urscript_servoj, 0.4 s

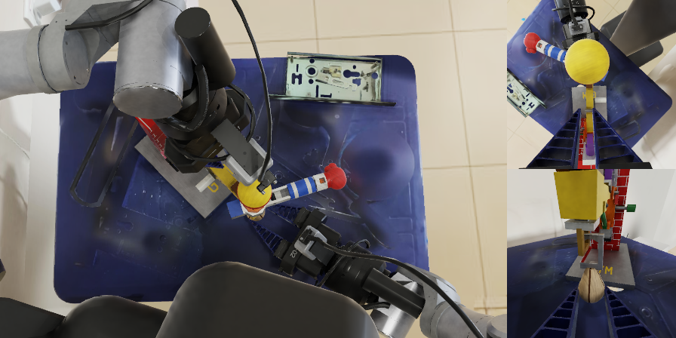R joints -39 -38 98 -70 -40 -46 -90, 262 25 61, 27 95 -13, 96 -27 1, 33. L joints -76 63 -50 -115 103 87 138, 293 85 312, -16 -30 -94, -87 49 -1, 17. Camera 138 -1 1166, 18 5 -98, 28 -96 0
servoj([-0.6867, -0.6672, 1.7096, -1.2132, -0.7008, -0.7989, -1.5730]) # right
rq_move(173) # right
servoj([-1.3254, 1.0929, -0.8705, -2.0108, 1.7996, 1.5146, 2.3999]) # left
rq_move(212) # left

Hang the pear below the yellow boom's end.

servoj([-0.6789, -0.6652, 1.7068, -1.2217, -0.7030, -0.7903, -1.5831]) # right
rq_move(255) # right
rq_move(215) # left
